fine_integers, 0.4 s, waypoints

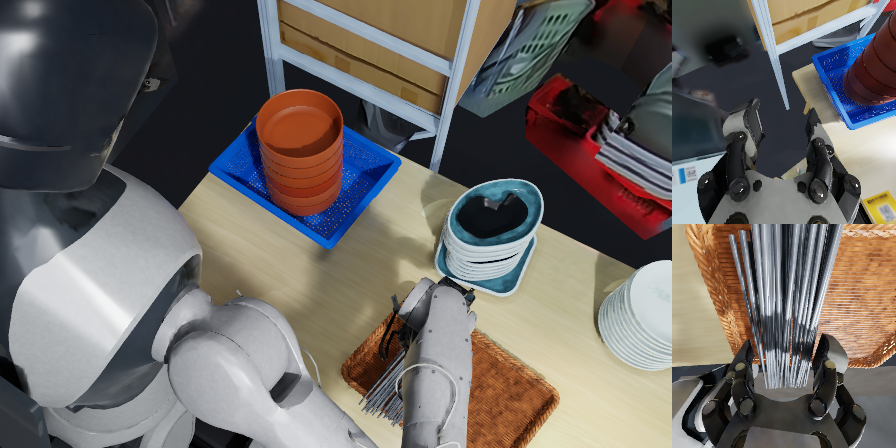R 262 -412 101, 7 0 -100, -11 -99 -1, 85. L 462 329 247, 80 -30 -51, -41 -91 -10, 56. Camera -134 -463 1277, 41 25 -88, 52 -85 0
26163,-41163,10082,-31325,1754,-1045,8538,46192,32854,24741,25566,-6230,14870,5629

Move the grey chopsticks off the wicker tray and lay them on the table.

24779,-25658,10079,-30752,-5392,-1162,4434,45765,29574,20884,23060,-12543,15626,5530
